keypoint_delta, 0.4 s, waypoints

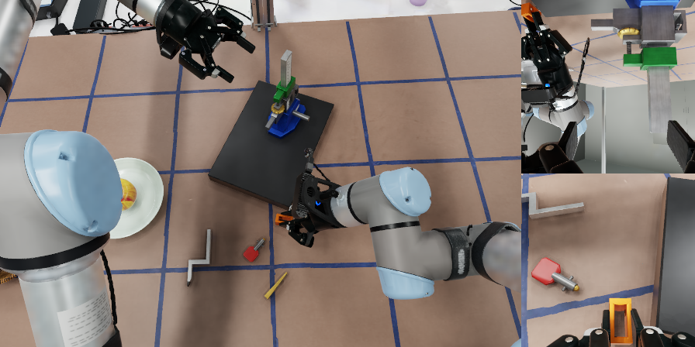R 15 777 238, -60 80 11, 18 0 98, 21. L -65 559 488, 80 39 -45, 49 0 87, 80. Camera 808, -5 91 41, 100 5 0

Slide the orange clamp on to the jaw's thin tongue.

R476392532571535532553527492 L500500500498500496502500504
